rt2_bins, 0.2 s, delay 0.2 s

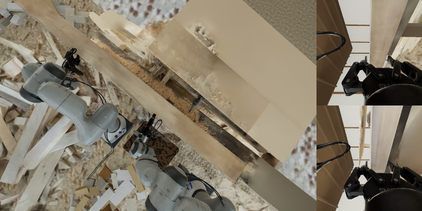R 239 198 26, 98 18 0, 0 0 -100, 75. L 241 1034 24, 94 34 0, 0 -1 -100, 76. Camera 196 127 1094, 11 9 -99, 63 -78 0

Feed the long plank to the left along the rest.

0 127 106 128 128 128 121 37 128 111 129 128 128 128 35
